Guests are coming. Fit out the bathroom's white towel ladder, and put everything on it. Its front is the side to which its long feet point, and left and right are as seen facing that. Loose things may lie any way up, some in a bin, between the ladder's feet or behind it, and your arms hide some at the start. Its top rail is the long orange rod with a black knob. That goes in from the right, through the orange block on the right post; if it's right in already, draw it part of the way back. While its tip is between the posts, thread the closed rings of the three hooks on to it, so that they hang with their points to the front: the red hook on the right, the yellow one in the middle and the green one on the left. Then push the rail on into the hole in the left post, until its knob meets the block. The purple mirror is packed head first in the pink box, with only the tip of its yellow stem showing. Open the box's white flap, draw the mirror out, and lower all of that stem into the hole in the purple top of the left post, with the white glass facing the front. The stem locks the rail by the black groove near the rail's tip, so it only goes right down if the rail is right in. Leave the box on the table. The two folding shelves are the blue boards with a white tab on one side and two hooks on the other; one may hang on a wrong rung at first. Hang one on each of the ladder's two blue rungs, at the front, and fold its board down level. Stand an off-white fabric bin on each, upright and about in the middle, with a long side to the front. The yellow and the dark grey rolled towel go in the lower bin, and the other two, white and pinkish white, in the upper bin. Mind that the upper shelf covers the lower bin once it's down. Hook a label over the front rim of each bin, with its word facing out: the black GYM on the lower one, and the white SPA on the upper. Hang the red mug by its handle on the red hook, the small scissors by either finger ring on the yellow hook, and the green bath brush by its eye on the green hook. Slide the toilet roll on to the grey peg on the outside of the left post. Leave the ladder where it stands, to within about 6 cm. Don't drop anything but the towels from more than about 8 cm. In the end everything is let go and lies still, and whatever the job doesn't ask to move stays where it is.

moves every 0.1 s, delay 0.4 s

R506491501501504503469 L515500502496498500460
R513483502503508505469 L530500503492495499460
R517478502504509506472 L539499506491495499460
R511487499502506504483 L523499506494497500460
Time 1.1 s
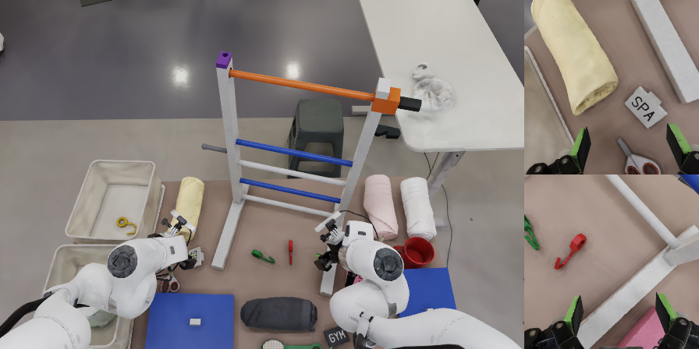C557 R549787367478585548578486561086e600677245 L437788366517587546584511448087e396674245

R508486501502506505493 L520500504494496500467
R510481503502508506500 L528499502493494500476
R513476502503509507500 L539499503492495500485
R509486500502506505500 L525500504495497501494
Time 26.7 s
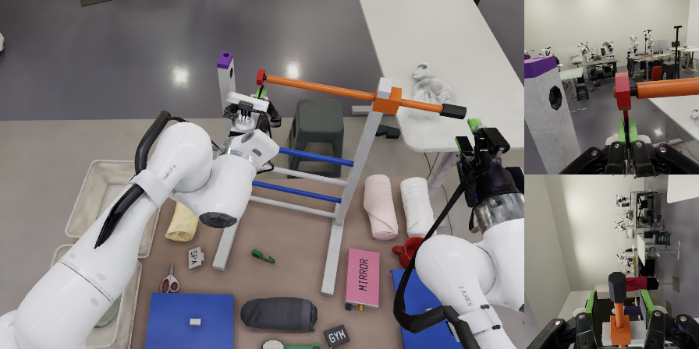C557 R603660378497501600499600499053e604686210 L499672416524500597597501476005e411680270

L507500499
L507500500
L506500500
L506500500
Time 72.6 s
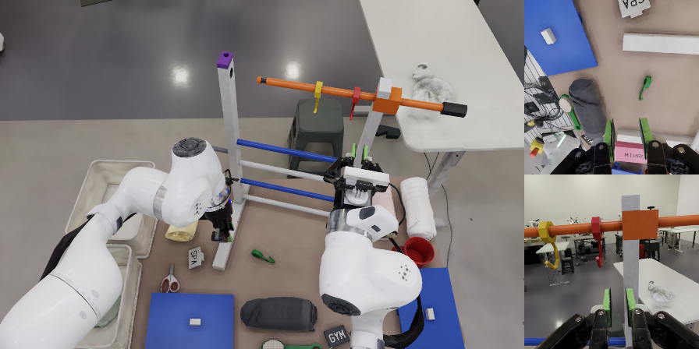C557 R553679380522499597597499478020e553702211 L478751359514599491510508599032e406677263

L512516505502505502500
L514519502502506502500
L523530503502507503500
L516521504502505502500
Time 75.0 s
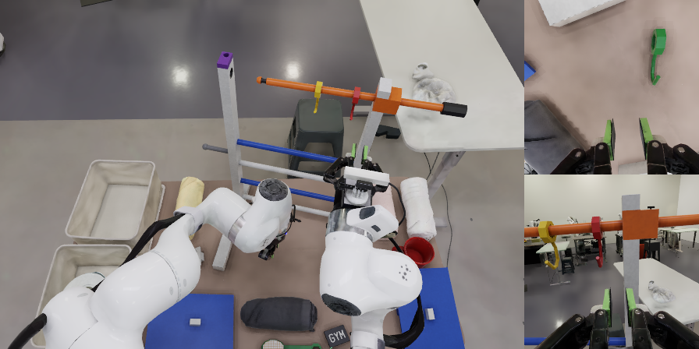C557 R553679380522499598598499478020e553702211 L506788364500600499543501590032e425690281

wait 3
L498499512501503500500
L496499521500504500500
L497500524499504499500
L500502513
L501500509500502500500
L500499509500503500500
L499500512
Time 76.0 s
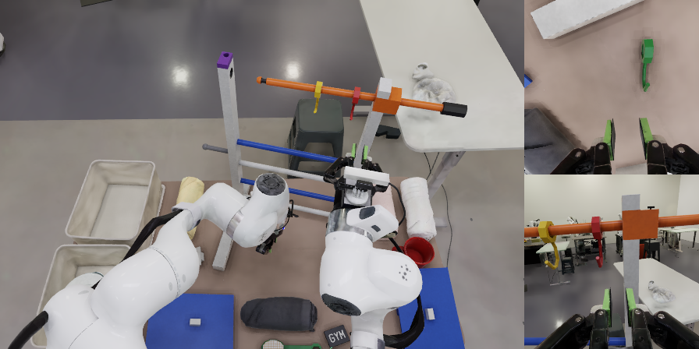C557 R553679380522499598598499478020e553702211 L505788368500600500546500589032e425690282

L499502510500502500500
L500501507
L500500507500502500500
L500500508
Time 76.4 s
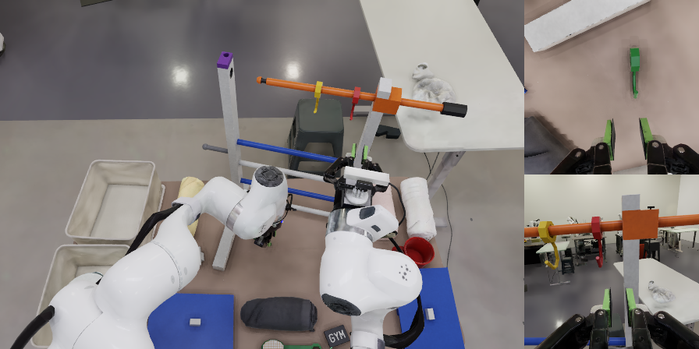C557 R553679380522499598598499478020e553702211 L504788374500600500549500587032e426693285

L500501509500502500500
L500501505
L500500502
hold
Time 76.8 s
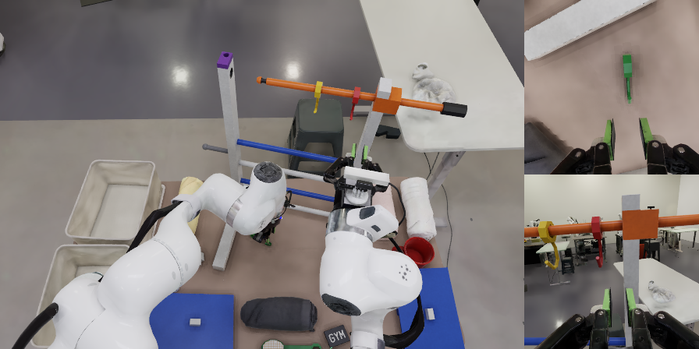C557 R553679380522499598598499478020e553702211 L503788377500600500551500586032e427694287

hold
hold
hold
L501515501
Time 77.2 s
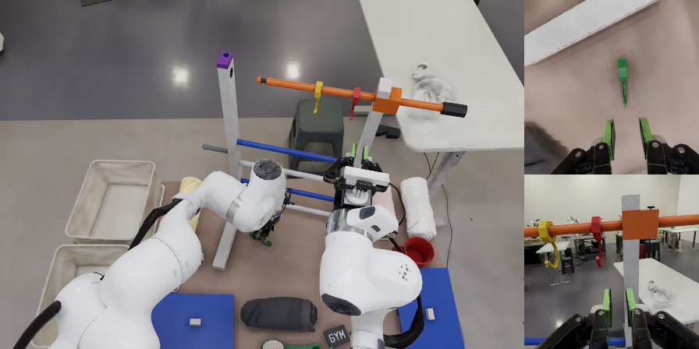C557 R553679380522499598598499478020e553702211 L503788378500600500553500585032e427696289

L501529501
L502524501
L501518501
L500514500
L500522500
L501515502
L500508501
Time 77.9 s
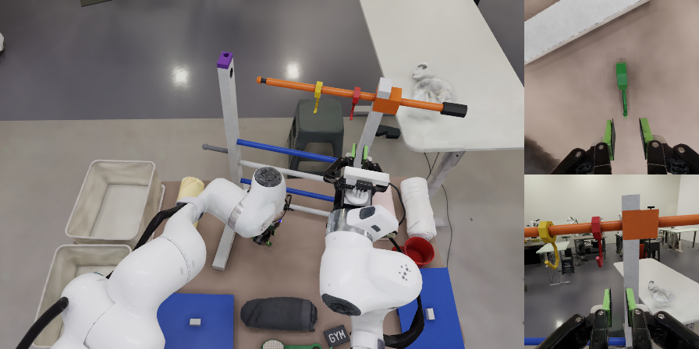C557 R553679380522499598598499478020e553702211 L504797378500600500553500585032e429698290

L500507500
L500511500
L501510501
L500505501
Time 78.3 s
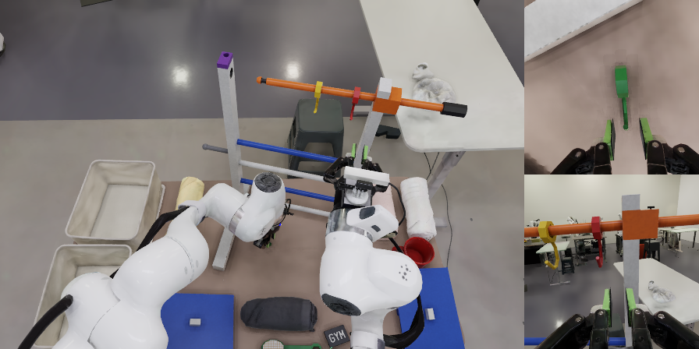C557 R553679380522499598598499478020e553702211 L503803378500600500553500585032e430699292

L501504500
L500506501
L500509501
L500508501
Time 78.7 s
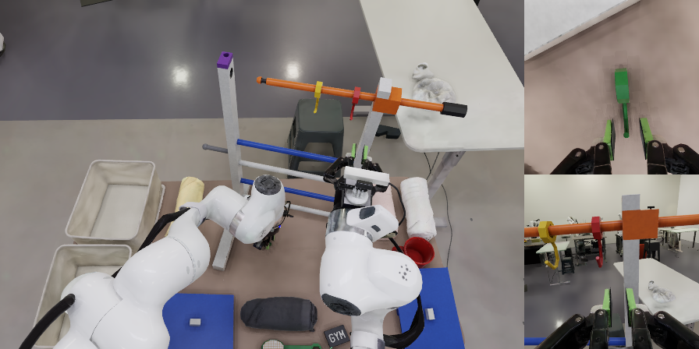C557 R553679380522499598598499478020e553702211 L503806378500600500553500585032e430700292

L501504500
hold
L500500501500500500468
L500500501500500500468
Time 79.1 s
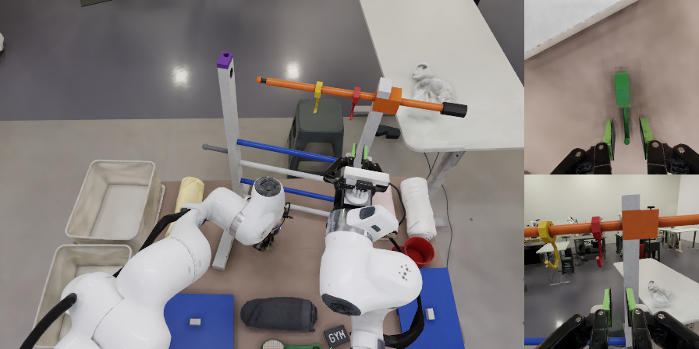C557 R553679380522499598598499478020e553702211 L503809378500600500553500585032e430701293

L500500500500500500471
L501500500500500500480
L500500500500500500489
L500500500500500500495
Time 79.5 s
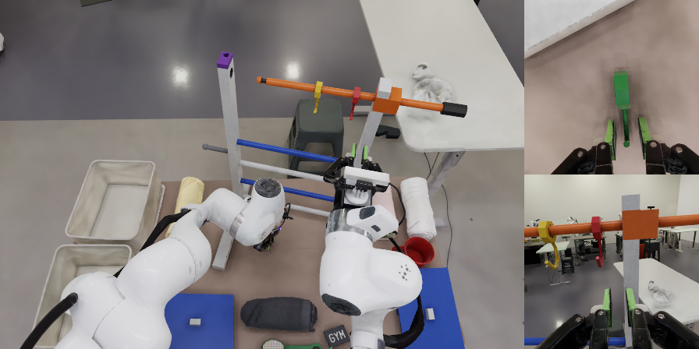C557 R553679380522499598598499478020e553702211 L503809378500600500553500585025e431701293

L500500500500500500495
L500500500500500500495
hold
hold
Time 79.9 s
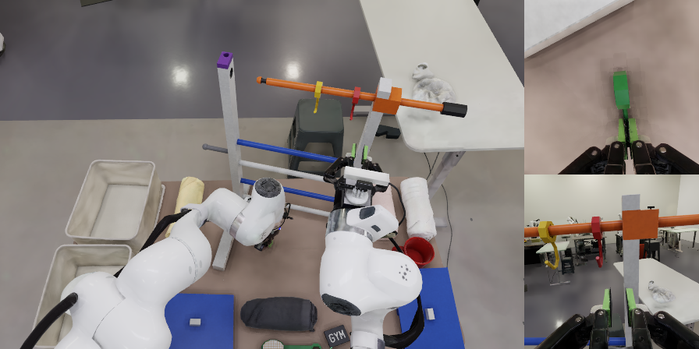C557 R553679380522499598598499478020e553702210 L503809378500600500553500585006e431701293

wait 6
R512493497499498500479 L500489500
R525487493497495501479 L500478500
R530485492496493501483 L499472499
R529488492495493501493 L498471499502501501495
R528486492497494501500 L498472501504503502495
R528487493497494501500 L497472501505503502495
R528489494497493500500 L495470503507504503495
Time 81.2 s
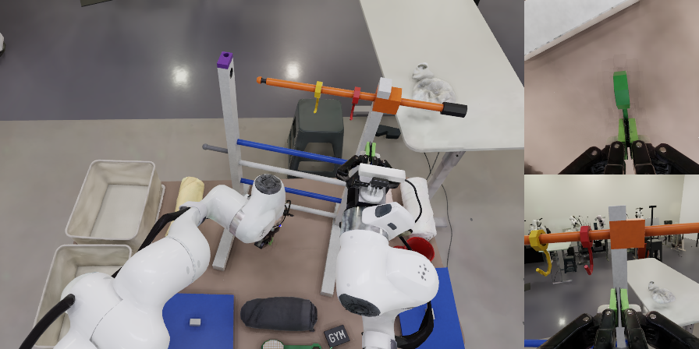C557 R560675379518501598598499482003e560698209 L504804379500600500553500585006e430699291

R530487494498493500500 L494470505510506504495
R531489495498494501500 L495470505510506504495
R530490497499493500500 L495470504510506504495
R530490497500493500500 L493471507511506504495
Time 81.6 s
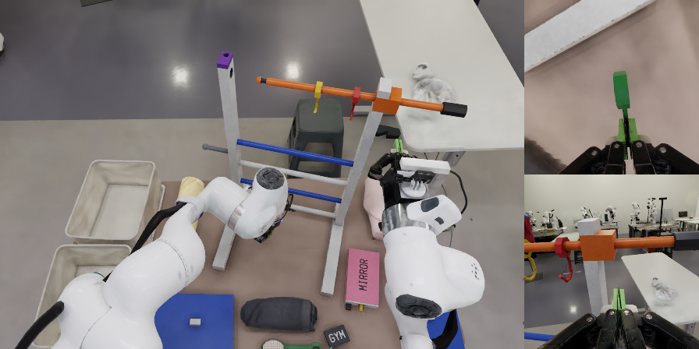C557 R572670376510507599600500490000e580690207 L503791380498600506556496583006e428695287

R531489498500493501500 L495471505511506503495
R530490500501493501500 L495471504510506503495
R532490500501492501500 L494470506511506504495
R532492499502493500500 L495472506511506504495
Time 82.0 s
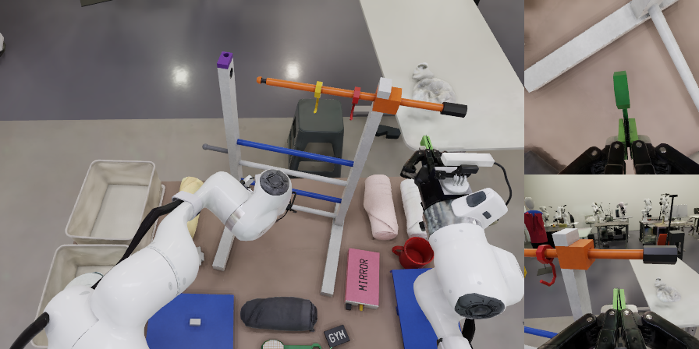C557 R585665375501509600600500499000e600688207 L501778383493597522564488576006e426690281

R531493502502492500500e550513507 L496471504511506504495
R532494505503492501500 L496471506511506504495
R531494507503492501500 L496472506510506503495
R527496513504491501500 L496473506510506503495
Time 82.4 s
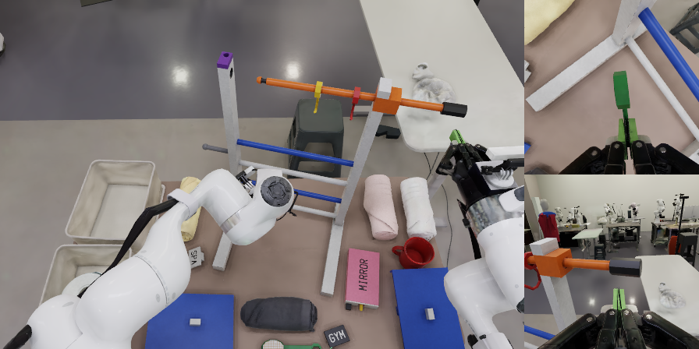C557 R598662376491508599600500509000e620689209 L499766385491592537572480567006e422686276

R525497520504492501500 L495472507511506504495
R523499523504492501500 L496472506511506504495
R512497512503495500500 L497471507511506504495
R505497500 L497469509512507504495
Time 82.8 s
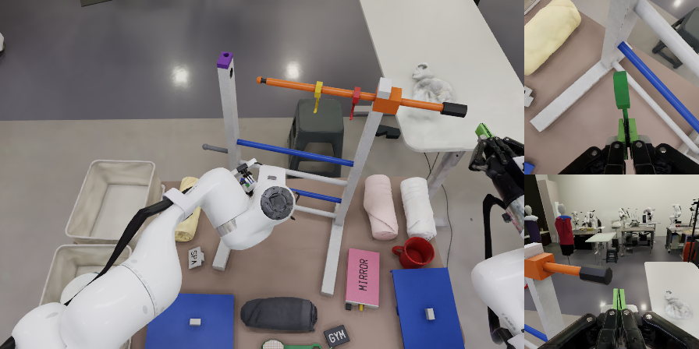C557 R611660379480504598598500520000e640695215 L498753388490585552579475556006e419683271

R501498495 L497474508510506503495
R502499497 L497475508510506503495
R502500499 L498472511512507504495
R502499499 L499476510510506503495
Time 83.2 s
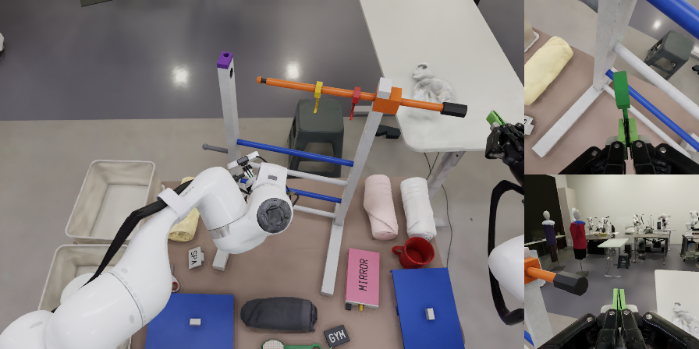C557 R618660386471500596596499529000e654702225 L497741392491574566585472544006e416680267

R501499499 L498477510510505503495
L498473515512507504495
L499476513510506503495
L498477512510506503495
